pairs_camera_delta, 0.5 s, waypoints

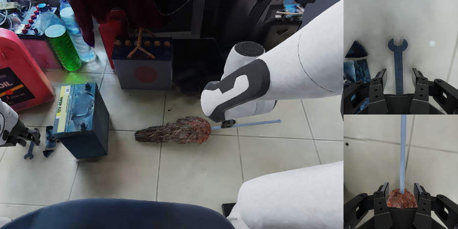R 184 15 820, 0 53 85, 7 85 -53, 45. L -544 106 866, 0 53 85, -100 5 -4, 43. Camera 812, 0 -53 -85

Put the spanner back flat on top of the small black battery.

R: position x=+0 y=-9 z=-18 rotation rx=-0.2 ry=-0.1 rz=+0.0 grip=+1 | L: position x=+0 y=+0 z=+1 grip=-43
